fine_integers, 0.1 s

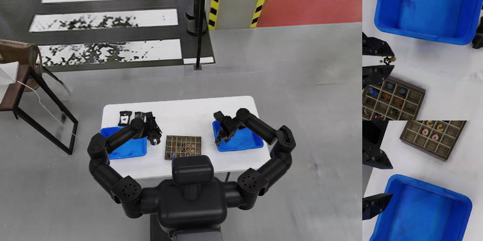R 392 -254 152, 0 0 -100, 34 -94 1, 50. L 438 176 113, 0 1 -100, 22 -97 -1, 17. Camera -160 44 1437, 50 -3 -87, -7 -100 0
39228,-25403,15214,30885,5444,60,4979,43840,17551,11261,-31108,-3527,-54,1730

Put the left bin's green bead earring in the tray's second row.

39216,-25401,15197,30879,5421,59,5064,42704,11152,9678,-31078,-4369,-85,997
